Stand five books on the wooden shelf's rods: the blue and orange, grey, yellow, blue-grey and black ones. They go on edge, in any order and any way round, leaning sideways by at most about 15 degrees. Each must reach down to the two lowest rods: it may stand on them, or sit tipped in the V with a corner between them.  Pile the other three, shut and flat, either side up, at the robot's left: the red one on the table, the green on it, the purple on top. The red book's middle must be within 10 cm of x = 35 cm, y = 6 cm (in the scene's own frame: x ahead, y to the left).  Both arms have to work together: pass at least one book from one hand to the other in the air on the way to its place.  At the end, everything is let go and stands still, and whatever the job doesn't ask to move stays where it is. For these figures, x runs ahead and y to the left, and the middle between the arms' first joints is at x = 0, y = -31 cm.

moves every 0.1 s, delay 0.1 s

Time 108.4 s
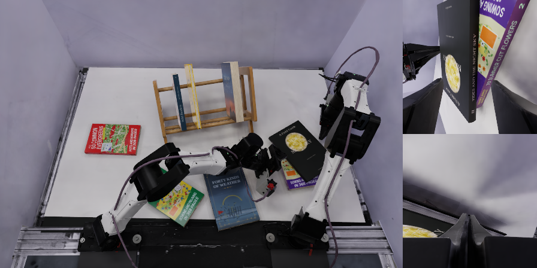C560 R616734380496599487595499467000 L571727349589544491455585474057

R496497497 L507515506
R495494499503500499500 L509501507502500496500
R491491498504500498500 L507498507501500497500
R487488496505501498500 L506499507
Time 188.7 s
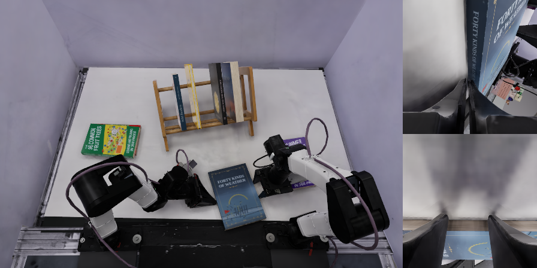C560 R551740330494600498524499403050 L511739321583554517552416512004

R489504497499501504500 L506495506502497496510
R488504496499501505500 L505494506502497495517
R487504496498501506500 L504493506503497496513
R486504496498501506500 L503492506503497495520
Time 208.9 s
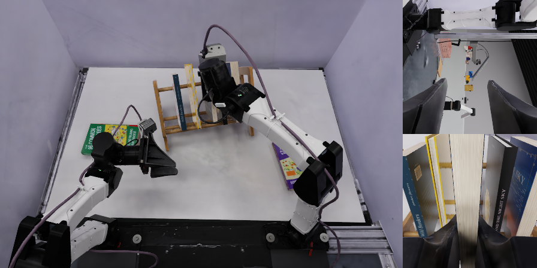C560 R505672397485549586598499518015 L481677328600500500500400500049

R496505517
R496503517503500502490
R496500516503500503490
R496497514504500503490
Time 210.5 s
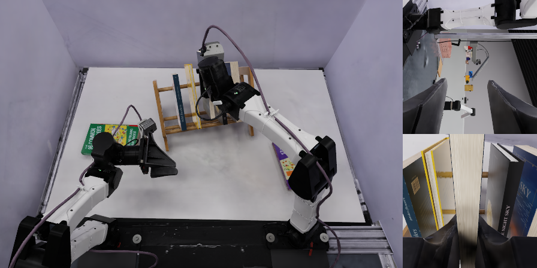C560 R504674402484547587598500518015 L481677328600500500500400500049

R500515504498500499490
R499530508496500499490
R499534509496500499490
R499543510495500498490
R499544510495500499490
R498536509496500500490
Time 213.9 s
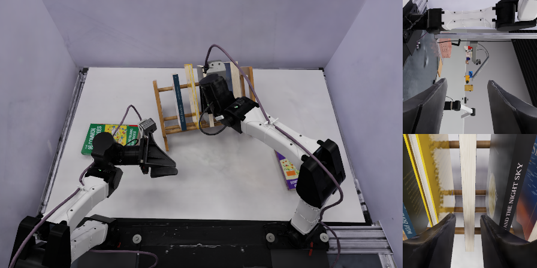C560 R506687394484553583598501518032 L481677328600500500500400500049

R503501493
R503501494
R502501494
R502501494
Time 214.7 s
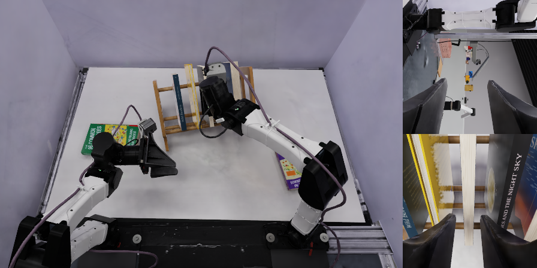C560 R507687392485553583598500518032 L481677328600500500500400500049

hold
hold
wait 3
R509499490496498500500 L513507502500500502500
R518497480493495500500 L526514503500499504500
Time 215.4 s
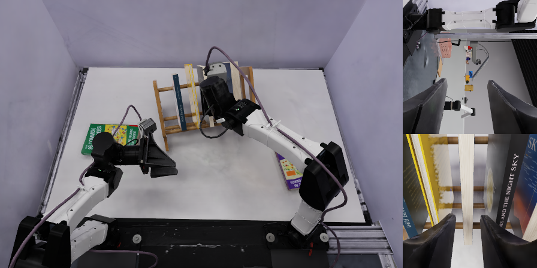C560 R507687392486554583598499517032 L482677328600500500500400500049

R527495470490493499500 L538521505500498505500
R521492474491493500500 L530521507499496505500
R526497478490493500500 L529523511499493506500
R528508479487491499500 L531522513500491507500
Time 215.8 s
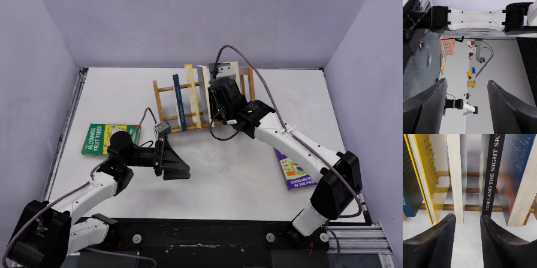C560 R514683384482558579598502521032 L492682327600504497504400500049

R535517477484490497500 L538524512501491508500
R527514481486491498500 L530520509501493506500
R527512481487490499495 L528521512501491507492
R528514482486488499495 L528520513502490507492
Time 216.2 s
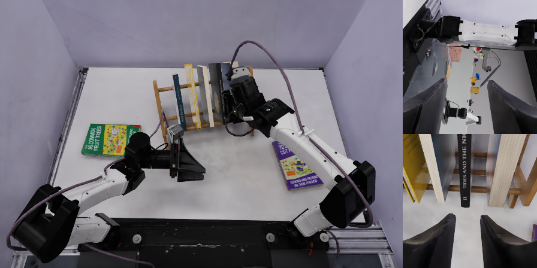C560 R525685379480568571597503524031 L502688328600510501510400501047

R535519481484488499500 L534520512503490507493
R528516486487490499500 L527517508502493506500
R527516486487489500495 L525518510502492506492
R527517485487488500495 L525516512503491506492
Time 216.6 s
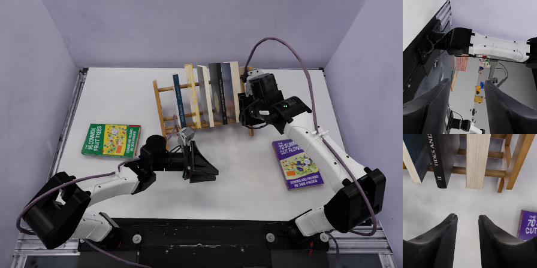C560 R537689376478576562596505528026 L511694329599516505516401502039

R533519485485487501500 L530517511503490506494
R527515488488490501500 L524514507503493505500
R526515487488489501495 L523515508503492505493
R526517486487488502495 L523514510503491505493
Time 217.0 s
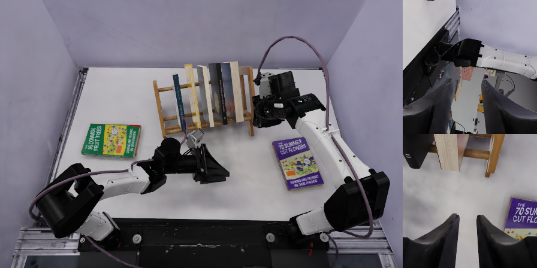C560 R548693374476582552595508531022 L520699329597522510522402502032

R532520486485487502500 L528516510503491506494
R527518489487489502500 L522512506503493505500
R525520489486489502495 L521513508503493505492
R524520490486488503495 L521515509503492505493
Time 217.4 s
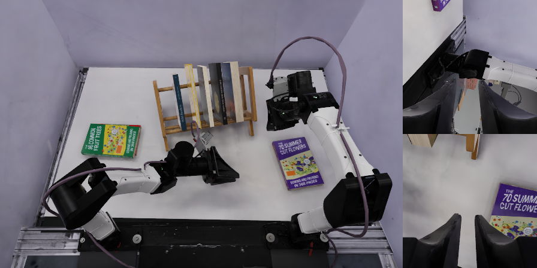C560 R559697370475587542593510535017 L528703330595526516526404502025

R530520491485488504500 L526519509502491507495
R525515495488490504500 L520518506502493506500
R525513495489489505500 L520517506502493506493
R524513493488488506500 L520517509502492506493
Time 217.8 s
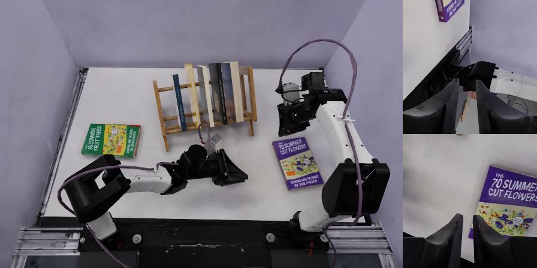C560 R570703368473592530592515537014 L535707331593531521531405502019

R531515492487488506500 L525520511501491507494
R525513494489491506500 L518518508501493506500
R524515491488490507493 L518520507500493507494
R523515490488489507493 L518521509500493507494
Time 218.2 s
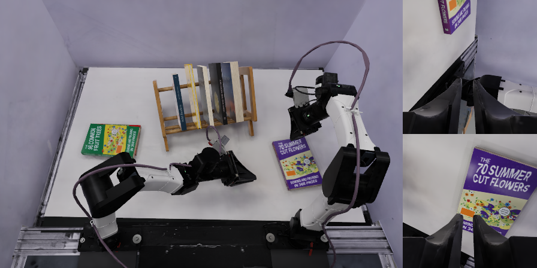C560 R580707366471594518589520540011 L543712332590535526535407502012

R529517491486489508500 L524523511500492507500
R523515492488492508500 L518520509500493506500
R523517490487492508496 L518522508499493507494
R523518489488491508500 L519523511499493507494
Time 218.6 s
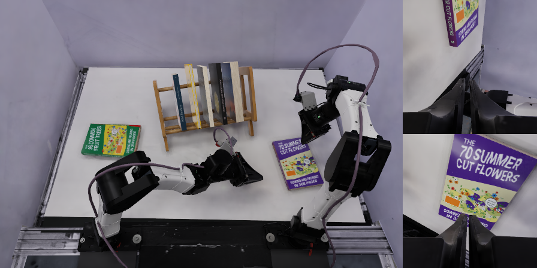C560 R590713364468594507587526543000 L550718335587539531540408503002

R529521488486490508500 L524525515499492508500
R523519489488492508500 L517523511499494507500
R524523486487492508500 L515526512499494508500
R521524485487491508500 L516527516499494508500
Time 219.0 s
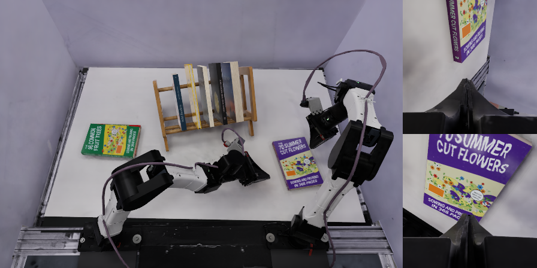C560 R599719362464593496583533545000 L557723338583543534545411504000

R523527486486491508500 L522528520499494507500
R518524488487492508500 L516526516499495507500
R514523487488494508500 L511525515499496507500
R509519488490494508500 L507522514499497507500
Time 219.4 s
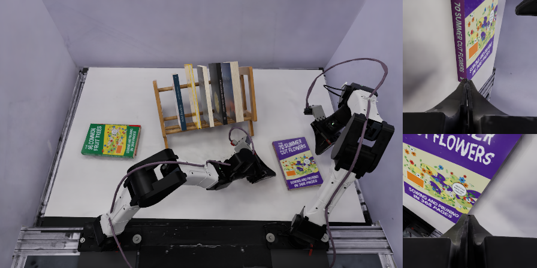C560 R606727360462591485579540547000 L564730343580547537548413506000

R506517489491495508500 L508518515499497505500
R504516490491495508500 L506518513499498505500
R503515490491497508500 L502518512499498505500
R502511491492498508500 L501515512500498505500
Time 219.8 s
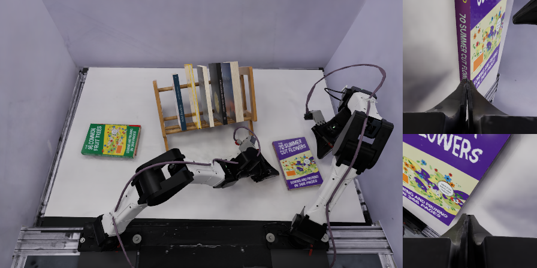C560 R609732359462590479576544548000 L569733346579549537550414507000

R501509491493498508500 L500513512500498505500
R500508491493498507500 L499512512500498505500
R500508491493498507500 L499512512500498504500
R500509490492498507500 L498513512500498504500
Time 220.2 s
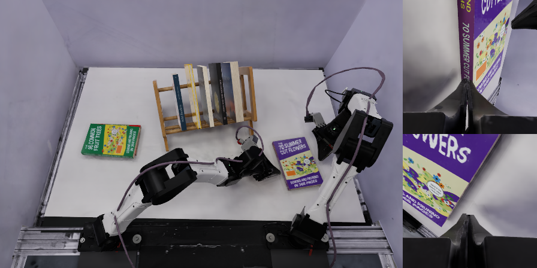C560 R610735359461589476574545549000 L571734347578550537551414507000

R499507491493499507500 L497513511500498504500
R497504491493500507500 L496511508500498504500
R496501491494500507500 L495508507501499504500
R495500492495500507500 L495506506501499503500
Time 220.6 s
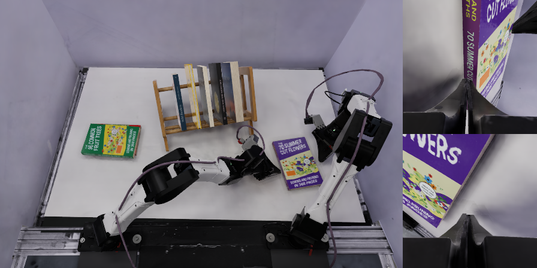C560 R611736358461589474574546549000 L571736348577551537552415508000

R495500492495500507500 L495505506501499503500
R495500492494501507500 L495505506501499503500
R495500492495501507500 L495505506
R494500494496501506500 L496504505
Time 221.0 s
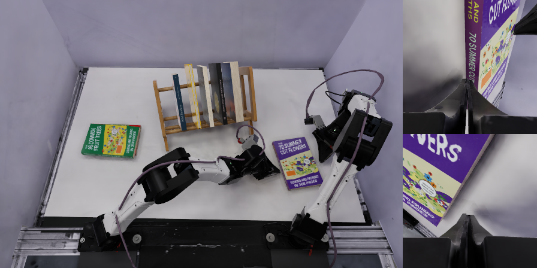C560 R612737357459587472572550548000 L570737349577552538554416507000

R494498496498501504500 L498502503
R495497499
R497498501
R499499502
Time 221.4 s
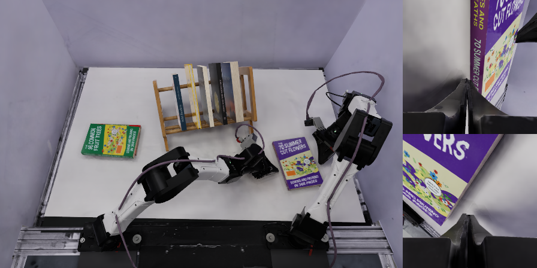C560 R610737356456584470571554546000 L570738350576553539555417507000

R500500502
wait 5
R497501500 L499506498499500501500
R494503499 L499512496499500502500
R488504498 L498512496
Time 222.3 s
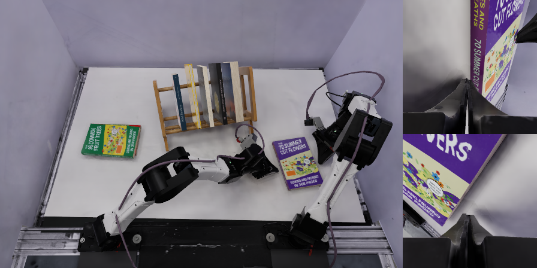C560 R610737356455584470571554546000 L570738350575553538555417508000

R483505497 L499510497
R485502499 L498509497
R486500502503500498500 L498509497
R488498504504500498500 L498509497
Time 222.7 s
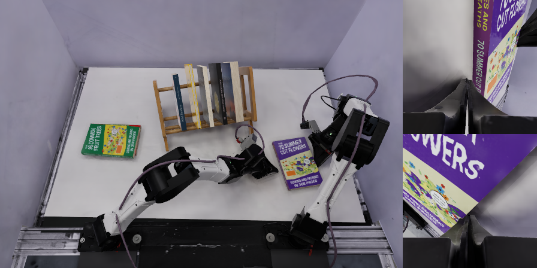C560 R606739354454583467570556545000 L570739350575553539555417508000

R489498503504501498500 L498508498
R489499502503501499500 L500508499
R489500502503501499500 L502506499
R489502502 L504505500
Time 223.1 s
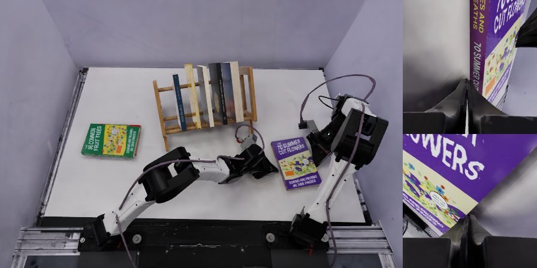C560 R605739354456584468570555545000 L570738351576552539554416507000

R489503502 L505505499
R490505502 L505504499499500502500
R489505502 L505504499
R489504502 L504504498
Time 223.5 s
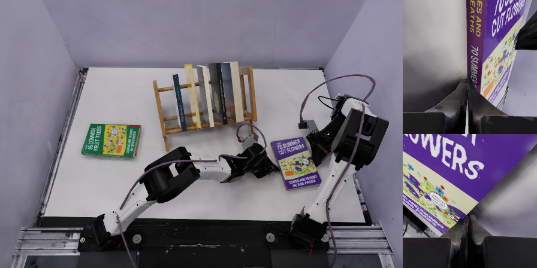C560 R605739354457585470572552546000 L571739351575554539555417508000

R488504501 L503504498
R488504501 L503504498
R488504501 L503504498
R488504501 L503504498
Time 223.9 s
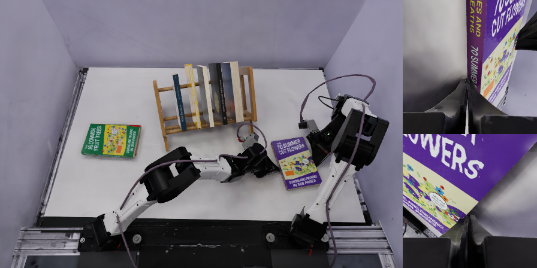C560 R605739355457586471572552546000 L571739351575554539555417508000

R488504501 L503504498
R488504501 L503504498
R488504501 L503504498
R488504501 L503504498
R488504501 L503504498
R488504501 L503504498
R488504501 L503504498
R488504501 L503503498500500499514
R488504501 L504502498500500498506
R488504500 L504500498500500497508
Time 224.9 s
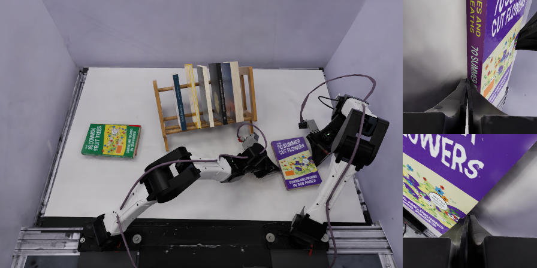C560 R606739355459587471573550547000 L572738351575553539555417508005

R485504499499500504500 L502502498500499497500
R486504499499500504500 L502500498500499496506
R486504499499500504500 L502499498500499495506
R486504499499500504500 L502497498501500494511
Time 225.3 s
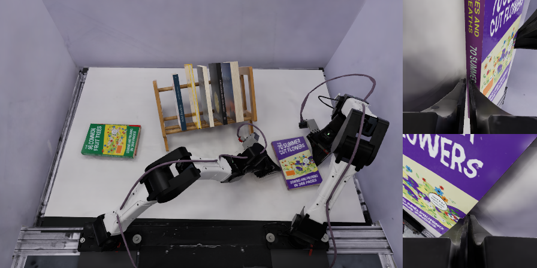C560 R606739355459587471573550547000 L572738352576553539554416507004

R485504498499500505500 L502496498501500493510
R485504498499500505500 L502495498500500493517
R483504497498500506500 L500495498500499494513
R482504496498501507500 L500494497500499494519
